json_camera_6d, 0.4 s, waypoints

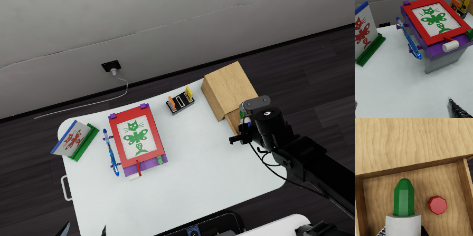R 219 23 715, -15 -25 96, 97 -24 9, 28. L -218 266 541, 8 -67 74, 99 11 -1, 86. Camera 807, 1 -23 -97
{"right": {"position": [0.219, 0.023, 0.715], "rotation": [-0.211, -0.937, -0.277, 0.965, -0.245, 0.091], "gripper": 0.028}, "left": {"position": [-0.218, 0.266, 0.541], "rotation": [0.068, -0.739, -0.670, 0.994, 0.105, -0.015], "gripper": 0.086}}

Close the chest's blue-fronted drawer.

{"right": {"position": [0.222, 0.026, 0.725], "rotation": [-0.211, -0.938, -0.276, 0.969, -0.237, 0.066], "gripper": 0.040}, "left": {"position": [-0.218, 0.266, 0.541], "rotation": [0.068, -0.742, -0.667, 0.994, 0.105, -0.016], "gripper": 0.087}}
